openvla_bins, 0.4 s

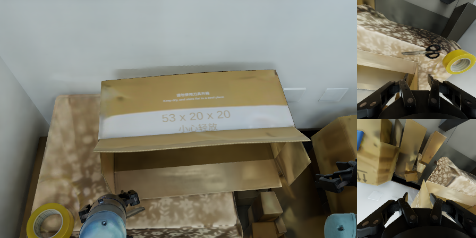R 397 140 790, -22 11 97, -89 38 -25, 69. L -177 211 792, -18 4 98, -94 28 -18, 60. Camera 905, 0 -53 -85

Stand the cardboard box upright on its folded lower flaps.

107 140 142 133 124 125 203 128 128 128 128 128 128 175
